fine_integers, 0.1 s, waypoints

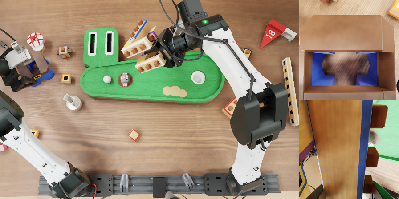R 388 19 177, -3 75 -66, -51 -58 -64, 43. L 395 464 54, 23 -43 -87, -87 -49 2, 98. Camera 32 22 907, 28 1 -96, -1 -100 -1
38830,1909,17725,-22289,5883,3115,4278,39487,46397,5390,24243,-14081,6226,9817

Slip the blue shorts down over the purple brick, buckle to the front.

38818,1900,17754,-22368,6001,3125,3056,39548,46466,5522,24235,-14270,6407,9825
